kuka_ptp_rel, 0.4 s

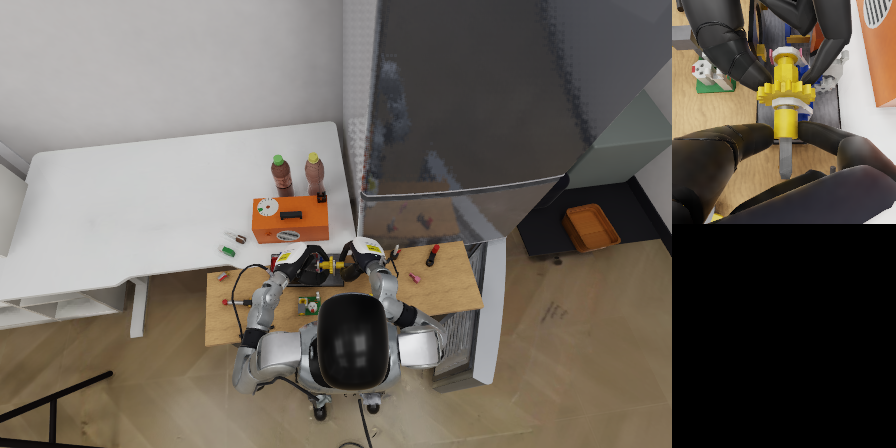R joints -13 -24 49 -37 -60 71 46, 288 1 83, -1 63 -78, 100 -3 -3, 19, tips -19 105 185, -18 138 194, -18 101 111, -38 101 107, -57 105 101. L joints 13 29 -7 -14 22 -3 -24, 290 48 81, 2 -86 -50, 100 -1 5, 25, tips 10 101 189, 12 142 194, 12 102 112, 31 108 109, 50 113 101. Camera -112 24 1120, 46 -1 -89, -3 -100 -1

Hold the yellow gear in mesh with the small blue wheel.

R: PTP_REL {A1 1.16, A2 -1.43, A3 -5.19, A4 1.07, A5 6.80, A6 -7.15, A7 -2.22}
R: GRIP(0.0)
L: PTP_REL {A1 0.00, A2 -0.08, A3 0.00, A4 0.00, A5 0.00, A6 0.00, A7 0.00}
L: GRIP(30.7)
